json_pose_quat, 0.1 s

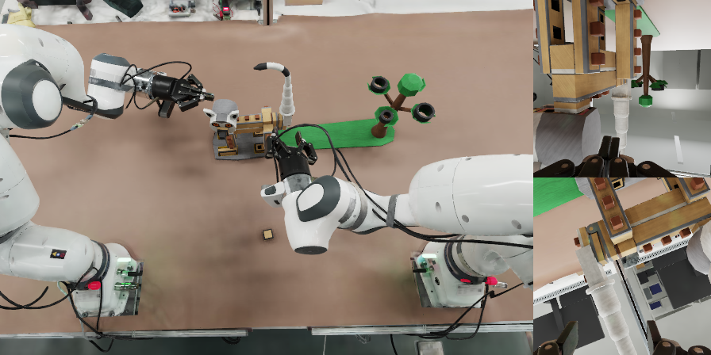R 325 -34 257, 95 10 -29, 1 94 34, 63. L 485 195 203, -22 -97 0, 97 -22 -1, 1. Camera -94 18 1032, 35 1 -94, -1 -100 -1
{"right": {"position": [0.325, -0.034, 0.257], "rotation": [0.581, 0.105, 0.795, 0.138], "gripper": 0.063}, "left": {"position": [0.485, 0.195, 0.203], "rotation": [0.438, 0.553, 0.443, -0.553], "gripper": 0.001}}

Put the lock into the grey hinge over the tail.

{"right": {"position": [0.280, -0.034, 0.221], "rotation": [0.510, 0.254, 0.787, 0.236]}, "left": {"gripper": 0.000}}
